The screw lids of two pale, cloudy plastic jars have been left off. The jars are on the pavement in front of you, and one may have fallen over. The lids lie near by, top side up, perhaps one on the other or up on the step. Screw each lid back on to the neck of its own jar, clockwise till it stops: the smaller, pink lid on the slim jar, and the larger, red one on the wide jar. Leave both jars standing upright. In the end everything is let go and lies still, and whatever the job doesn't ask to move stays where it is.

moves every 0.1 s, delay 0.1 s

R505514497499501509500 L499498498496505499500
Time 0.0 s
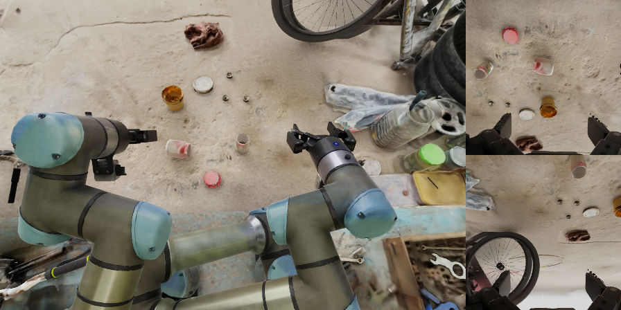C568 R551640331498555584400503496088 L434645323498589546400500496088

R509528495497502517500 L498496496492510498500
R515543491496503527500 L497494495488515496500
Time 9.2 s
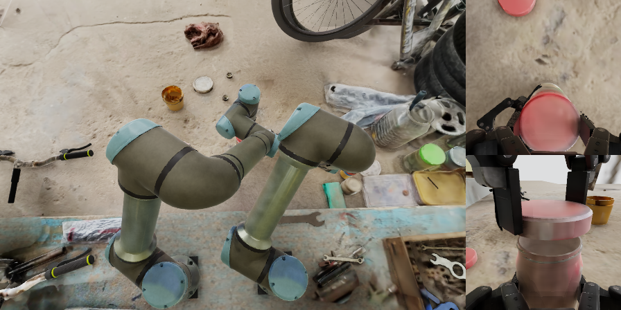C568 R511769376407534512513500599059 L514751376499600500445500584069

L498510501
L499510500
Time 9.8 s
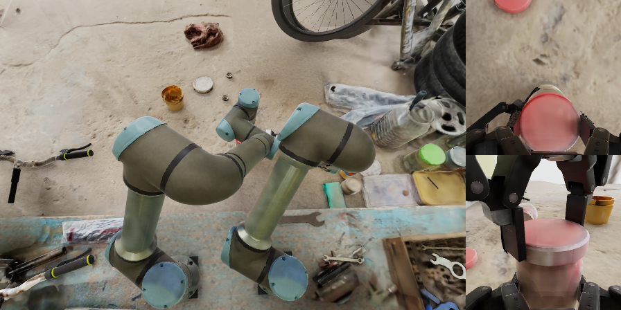C568 R511769376407534512512500599059 L513756376499600500446499584069

L499504501
hold
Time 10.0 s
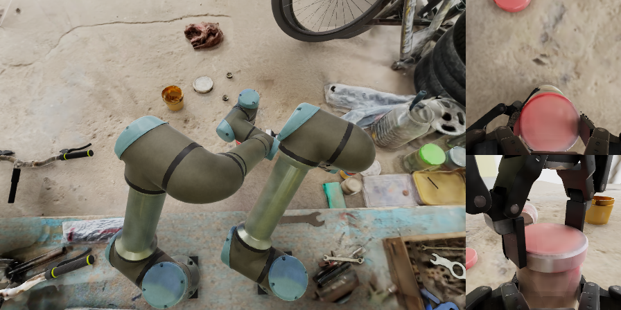C568 R511769376407534512512500599059 L513757376499600500446499584069

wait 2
L500501500500508500490
L500500500500516500490
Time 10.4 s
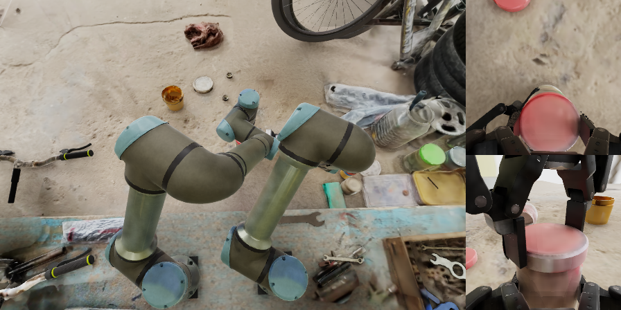C568 R511769376407534512512500599059 L513757376499600500447499585069

L500500500500525500490
L499500500500528500490
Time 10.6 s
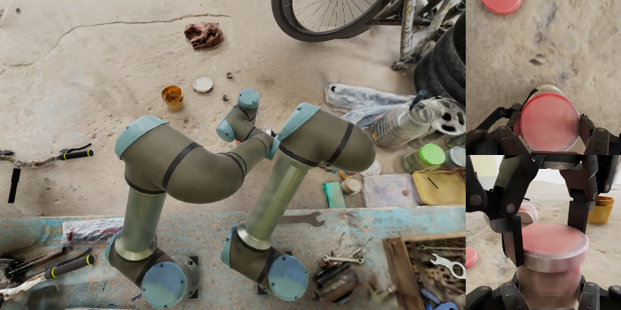C568 R511769376407534512513500599059 L514757376499600500457499590069

L499500500500530500490
L499500500500530500490
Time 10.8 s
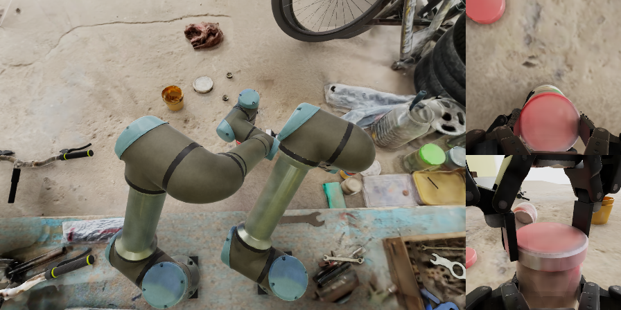C568 R511769376407534512513500599059 L514757376499600500474499597069

L499500500500530500490
L500500500500530500490
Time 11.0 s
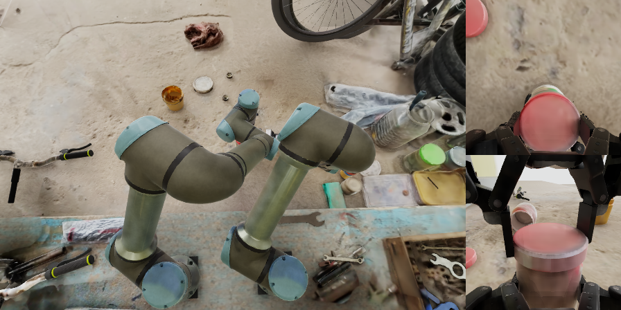C568 R511769377407534512513500599059 L514757376499600501497499600069

L500500500500530500490
L500500500500530500490
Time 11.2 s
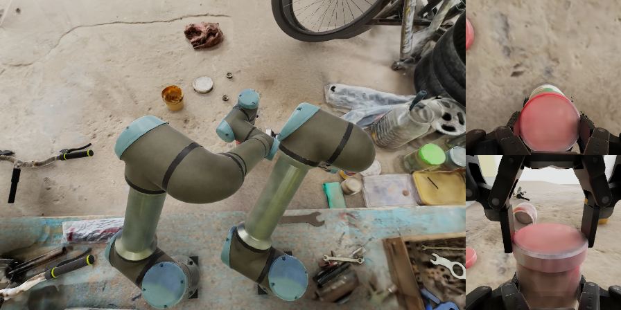C568 R511769377407534512513500599059 L514757376499600501512499599069

L500500499500530499490
L499500499500530499490
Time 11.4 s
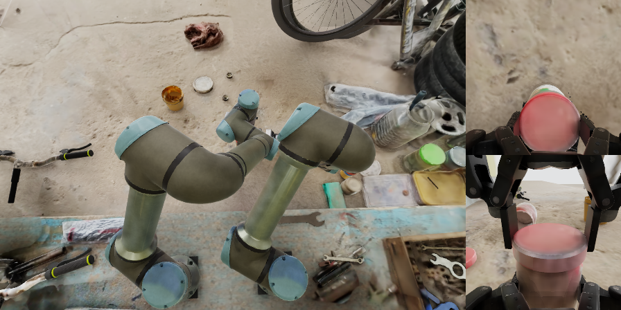C568 R511769377407534512513500599059 L514757376500600501535499594069

L499499499500530499490
L499499500500530500490
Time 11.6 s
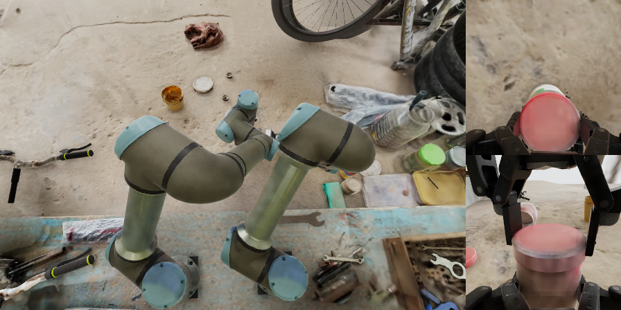C568 R511769376407534512512500599059 L514757376500600501552499585069

L500499500500529500490
L500499500500529500490
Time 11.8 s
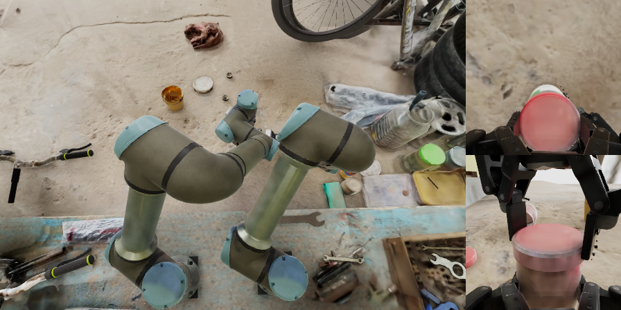C568 R511769376407534512513500599059 L513757376500600501567499574069

L500499500500524500490
L500499500500519500490
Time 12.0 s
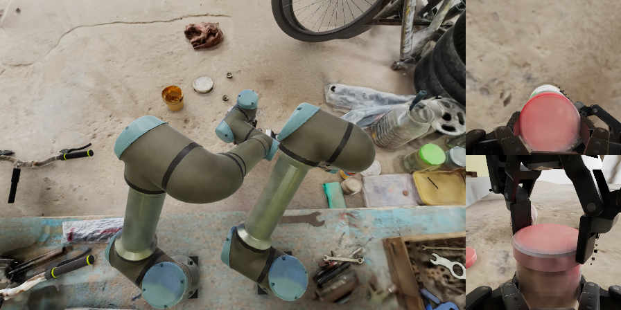C568 R511769376407534512513500599059 L513757376501600501576499565069

L500499499500514500490
L500499500500514500490
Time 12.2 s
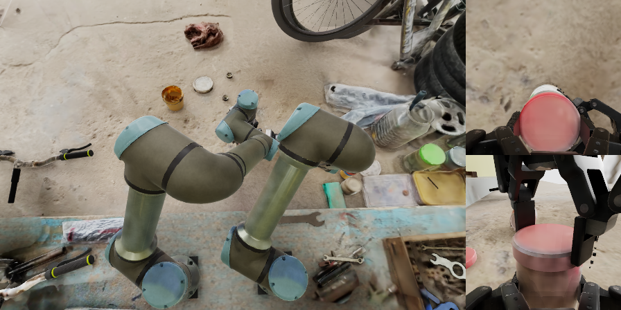C568 R511769376407534512513500599059 L513757376501600501583499556069

L500499499500515500490
L500499500500515500490
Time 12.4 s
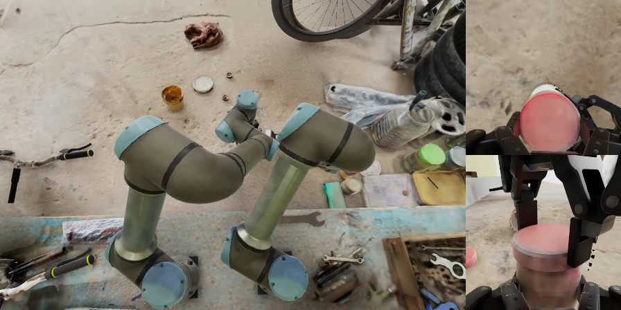C568 R511769377407534512513500599059 L513757376501600501587499549069

L500499500500510500490
L500499500500504500490
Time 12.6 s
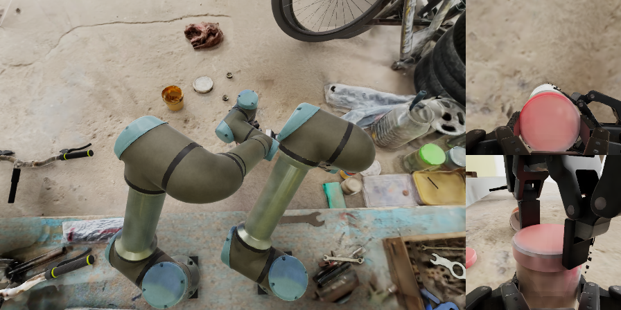C568 R511769377407534512513500599059 L513757376501600501591499541069

hold
hold
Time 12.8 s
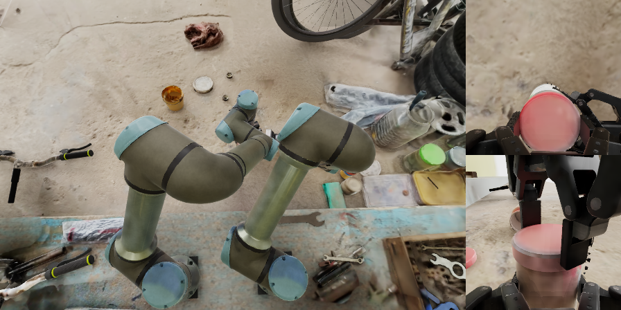C568 R511769377407534512513500599059 L513757376501600501592499539069

hold
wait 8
R500500499 L500499500500500500519
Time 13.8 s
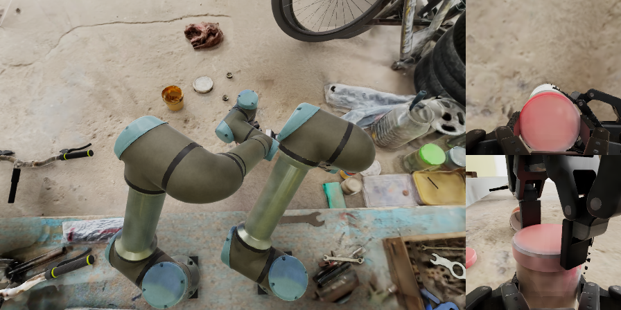C568 R511769377407534512513500599059 L513757376501600501592499539069

R500502499 L500499500500500500519
R500503499 L500495500500500500519
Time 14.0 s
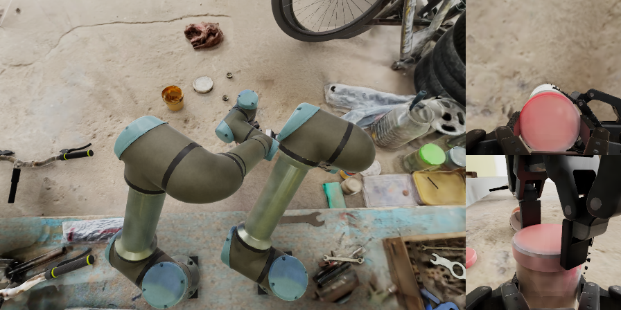C568 R511769376407534512513500599059 L513757376501600501592499539072

R500504500 L501491501500500499512
R500504500500500500529 L501484501
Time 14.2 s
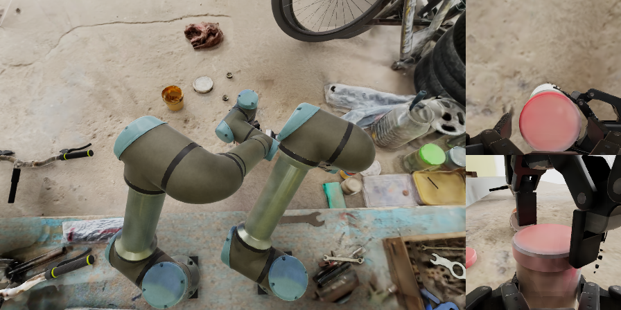C568 R511769376407534512513500599059 L513757376500600501592499539088

R500503500500500500529 L501480501
R506499499500500500529 L485482499499513502500
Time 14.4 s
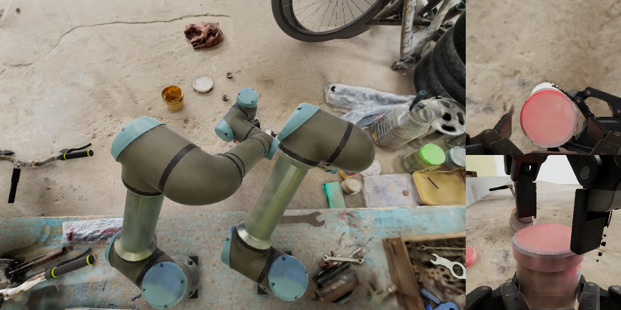C568 R511770377407534512513500599068 L513753376501600500592499539087

R513497497500500500520 L471488497498525503500
R525492496500500500508 L453495495496538505500
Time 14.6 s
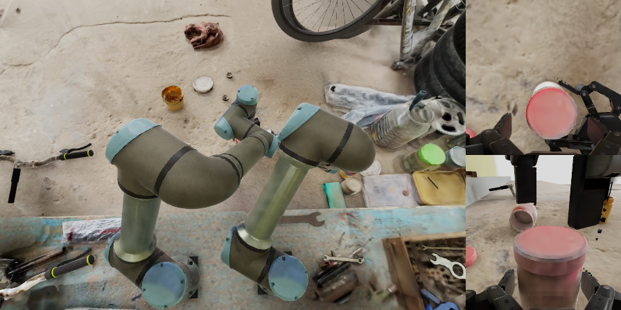C568 R512769376407534512513500599088 L509750376499600499597501526087

R532489496 L447499493495542505500
R537487492503495490500 L440502493494547506500
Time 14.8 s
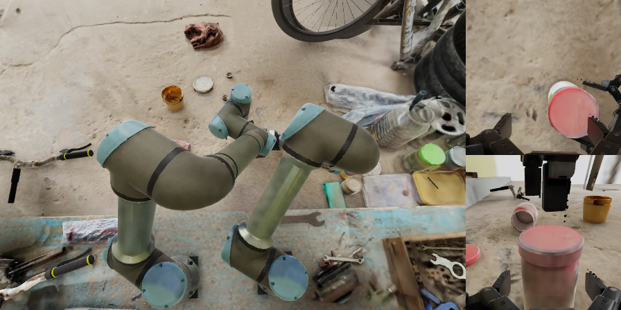C568 R518767375407534512513500599087 L500750374495600497600505500087

R537488488505491481500 L438503493494548506500
R532488480508485470500 L436505493493550506500
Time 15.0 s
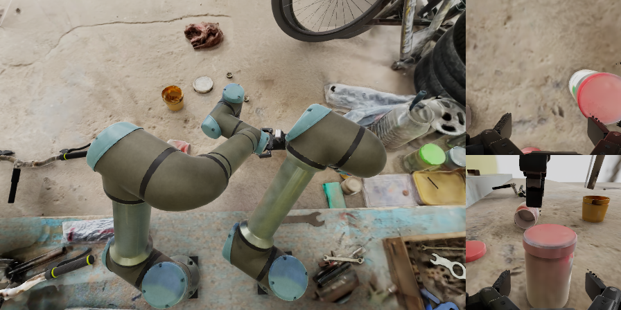C568 R525765374410543509507496600087 L489751373490599495595508470087

R525489474508483466500 L437506493493550507500
R517489469509480461500 L437508493493550507500
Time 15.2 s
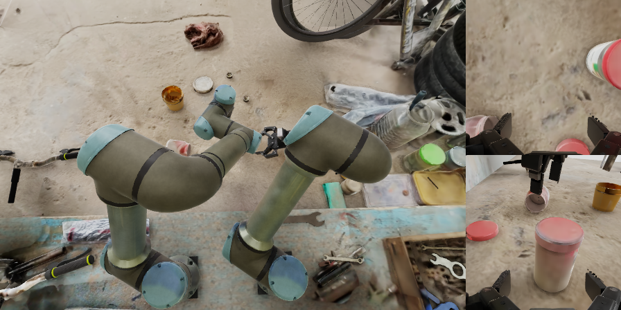C568 R529763371417556504499492600087 L480751372486599494585509448087

R513489467509480460500 L437508494493549507500
R509489467509479460500 L439509494492548507500
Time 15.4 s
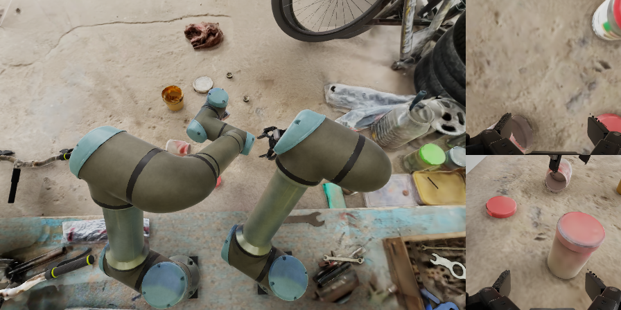C568 R532761365433574499484488598087 L469753371480598495564509424087

R507489467509480460500 L441509495492548508500
R505490470508481462500 L447509496493544507500
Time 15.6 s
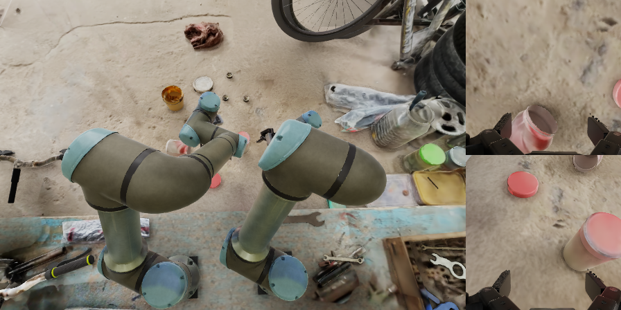C568 R534759358460592496465489593087 L455755370473596498531506405087

R504491472508482464500 L451509496493541507500
R502493480505486474500 L465511498495529505500
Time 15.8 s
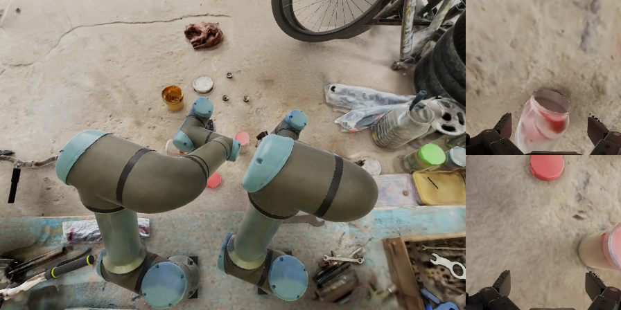C568 R534757354478597497455493589087 L448756369470595501510504401087

R501495485504490482500 L475512499497521504500
R501498494502496492500 L488509500499509502500
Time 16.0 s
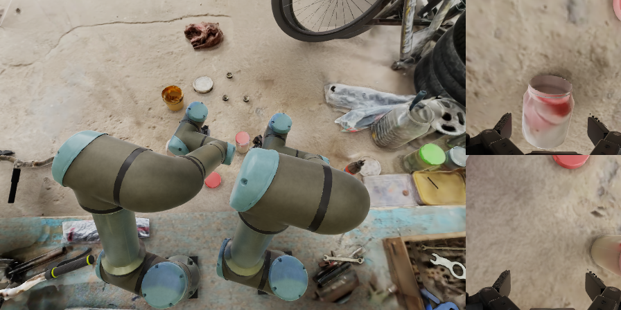C568 R535756350496600499446498584087 L442758369467594504490501401087

R500500496501498496500 L494505499499504501500
L499502499
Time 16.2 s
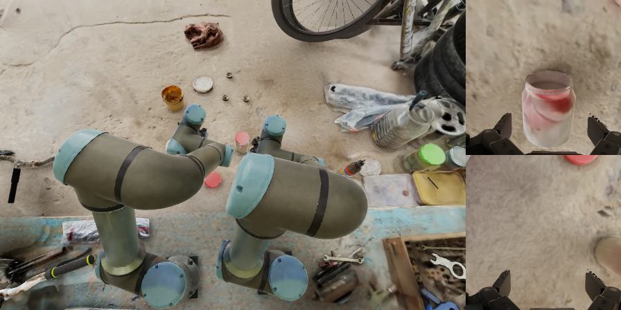C568 R535756349499600500445499583087 L440759369466594505486500401087

hold
hold
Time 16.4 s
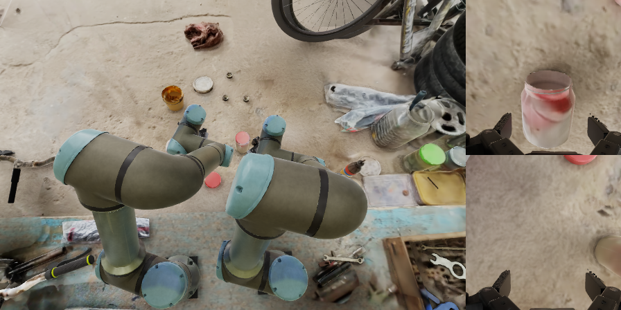C568 R535756349499600500445499583087 L440759369466594505486500401087

hold
L498505500
L496509501
L494515501
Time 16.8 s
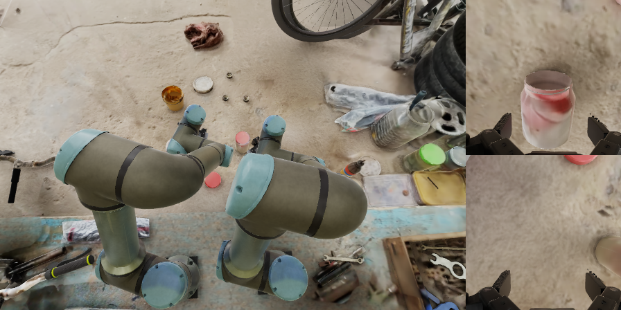C568 R535756349499600500445499583087 L440760369466594505486500401087

L493518501
L493518501500501500500
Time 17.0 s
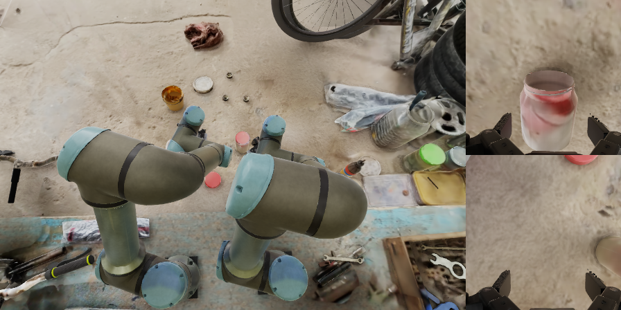C568 R535756349499600500445499583087 L439763369466594505486500401087

L493516501
L493516500
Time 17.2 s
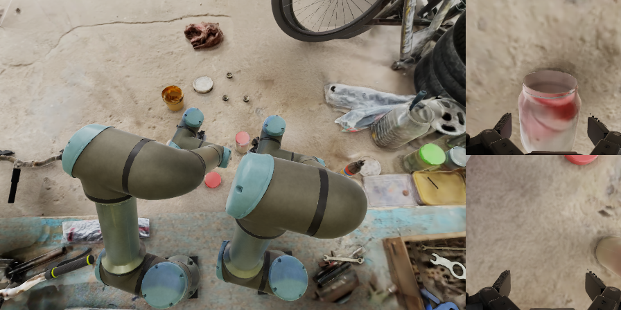C568 R535756349499600500445499583087 L438766369467594505486500401087

L493517500
L493517501
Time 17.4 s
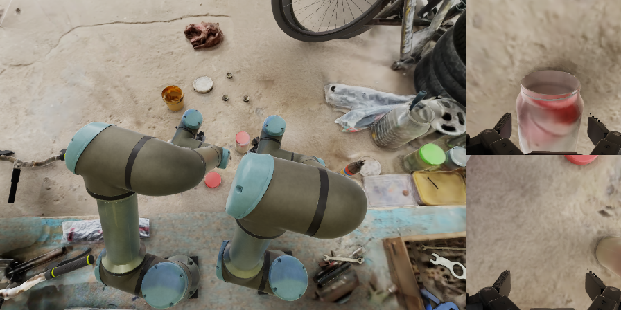C568 R535756349499600500445499583087 L436770369467594505486500401087

L493517501
L494515501
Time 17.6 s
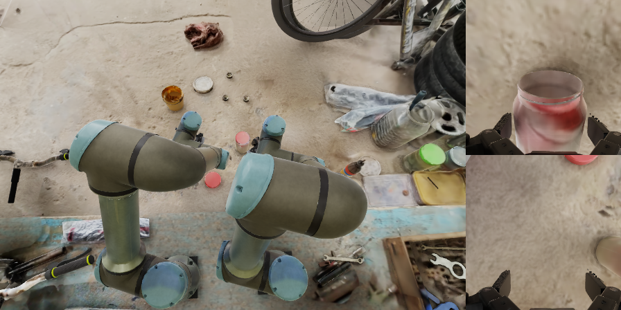C568 R535756349499600500445499583087 L435772369467594505486500401087

L495514501
L496510501
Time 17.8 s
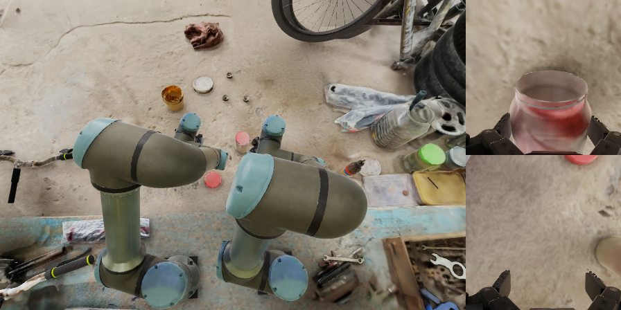C568 R535756349499600500445499583087 L434775369467594505486500401087

L497507501
L498503501
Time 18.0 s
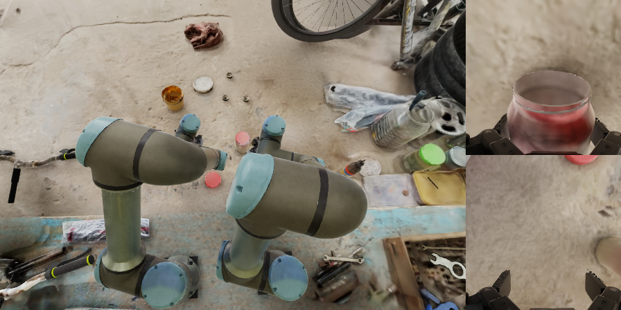C568 R535756349499600500445499583087 L433777369467594505486500401087

hold
L500500500500500501482
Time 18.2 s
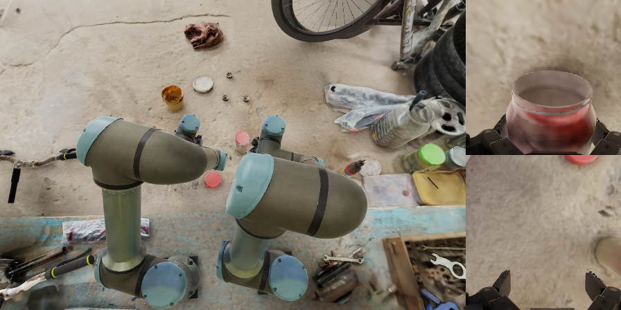C568 R535756349499600500445499583087 L433777370467594505486500401087

L500500500500500501482
L500500500500500500482
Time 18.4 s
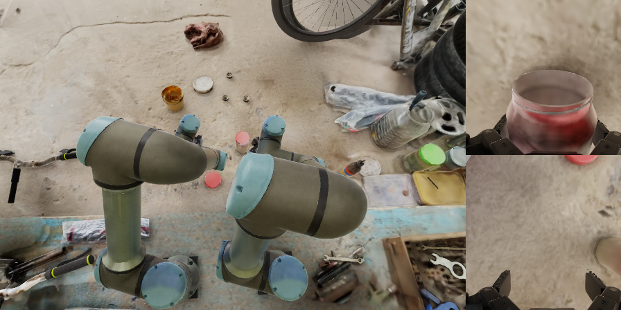C568 R535756349499600500445499583087 L433777370466594505486500401086

L500501500500500500485
L500496500500500500485
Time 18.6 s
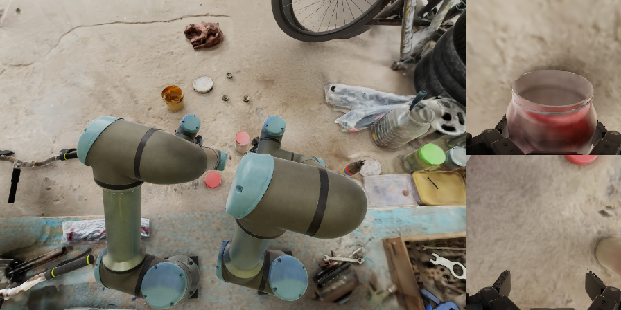C568 R535756349499600500445499583087 L433777370466594505486500401085

L500492500500500500484
L500485500
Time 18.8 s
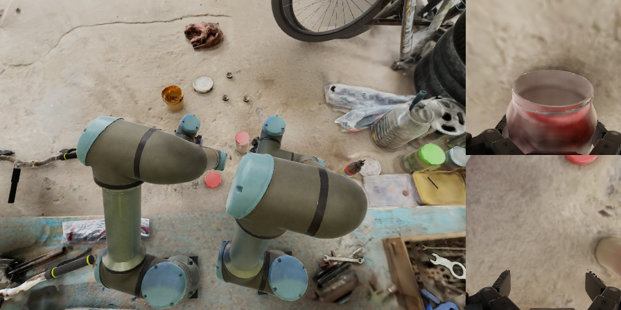C568 R535756349499600500445499583087 L433777370466594505486500401085

L500480500
L502476500503497491490
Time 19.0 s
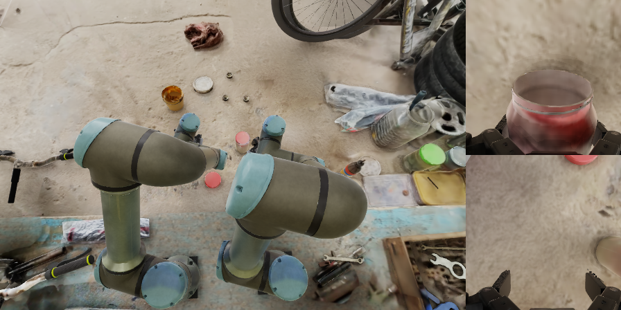C568 R535756349499600500445500583087 L433773370466594505486500401085

L503476500505493482490
R487503497500497500500 L505480502507489471490
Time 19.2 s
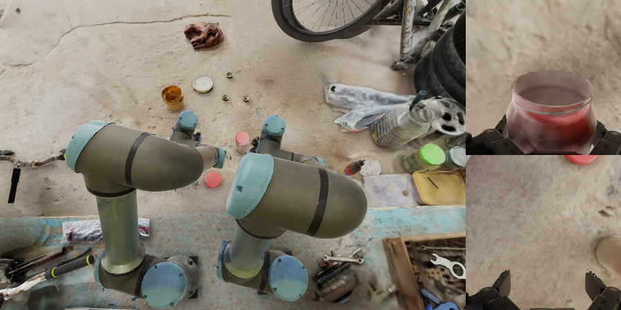C568 R535756349499600500445500583087 L434770370472596506488502401085

R473506494500493500500 L506485502508488466490
R458510490500489500500 L506489502509487462490
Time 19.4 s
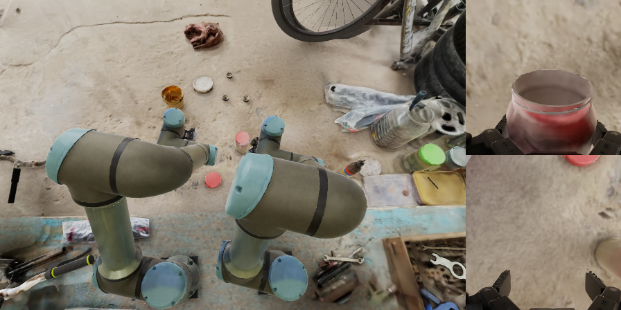C568 R532756348499600500443500582087 L435767370490599508496508400085

R453512488500488500500 L507491501509487460490
R448514486500487500500 L506494502509487459490
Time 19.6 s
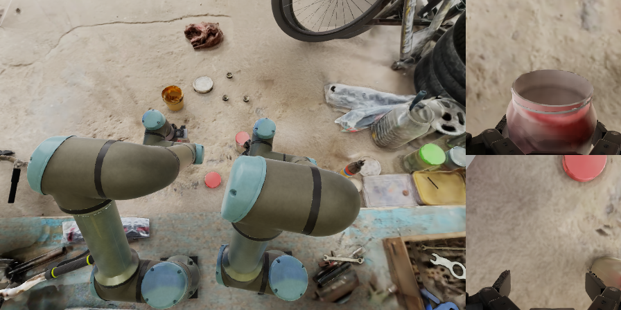C568 R525758346499600500437500578087 L436765371513598514507514401085

R445514485500486499500 L506496501508487459490
R444514485500485499500 L505498501508487459490
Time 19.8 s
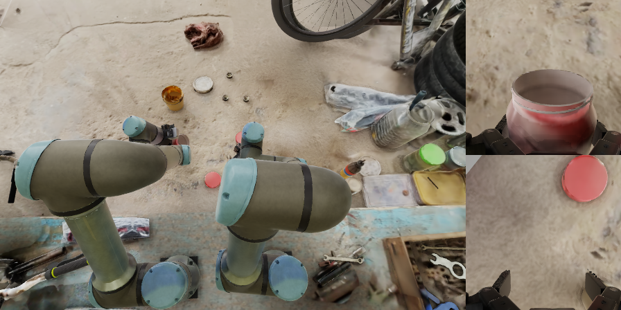C568 R515761344499600500431500572087 L437764371536591522519516403085

R443514485500485500500 L505499501507488459490
R445514486500486500500 L504504501507489461490
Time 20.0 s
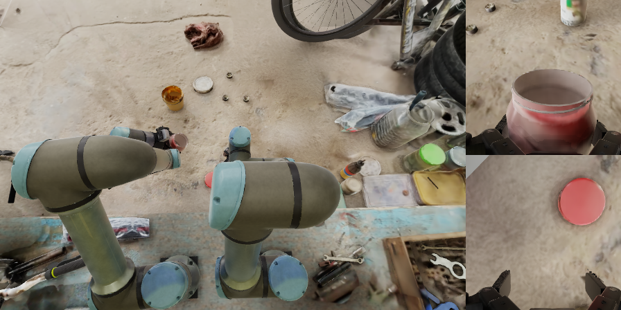C568 R502764340500600499423501564087 L438763371561573532533514407085

R445513487501486500500 L503507501506490463490
R451512488501487500500 L502513500504493468490
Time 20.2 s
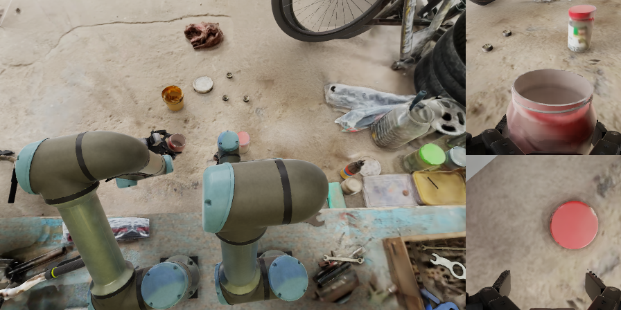C568 R492767337500600499418501557087 L439764372574555539542509410085

R454511489501488500500 L501516499503495471490
R467508493500492500500 L501516499501498483490
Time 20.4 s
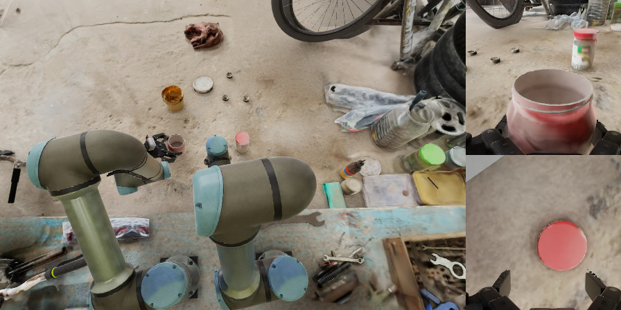C568 R486768335500600500414500552087 L439766372580543542545504411085

R476505495501494500500 L501515499500499493490
R490502499 L501508500
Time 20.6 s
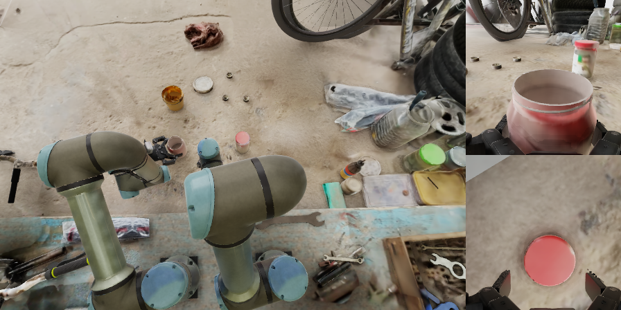C568 R480770334500600500412500547087 L439769371583534544547500412085

R495500500 L500505500
hold
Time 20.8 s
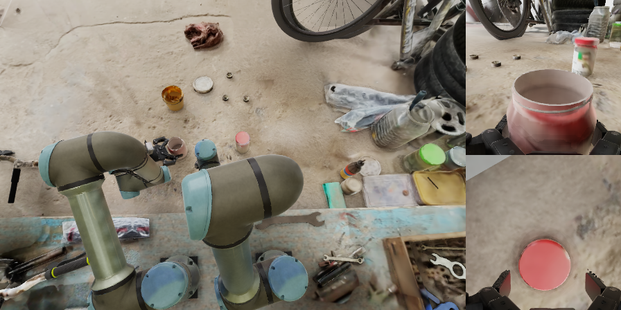C568 R478770333500600500411500545087 L439770371583535544547500412085

hold
hold
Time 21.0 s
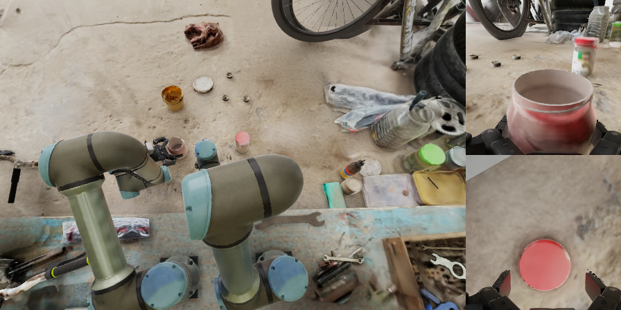C568 R478770333500600500411500545087 L439771371583535544546500411085

hold
R500507500
R501514499
